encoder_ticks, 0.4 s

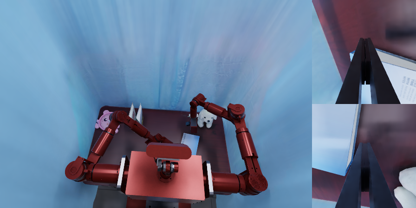R joints -2 92 -21 -49 103 87 -38, 408 -224 51, -16 -18 -97, 99 -5 -16, 0. L joints -7 110 40 -92 -44 6 39, 211 -175 56, -13 -70 -71, 24 67 -70, 0. Camera -140 38 1222, 55 3 -83, 7 -100 1
2024,3096,1805,1488,3222,3036,1612,0,1973,3300,2499,1004,1553,2112,2490,0

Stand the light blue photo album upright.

2003,3100,1795,1480,3210,3014,1624,0,1989,3310,2526,1044,1551,2080,2497,0
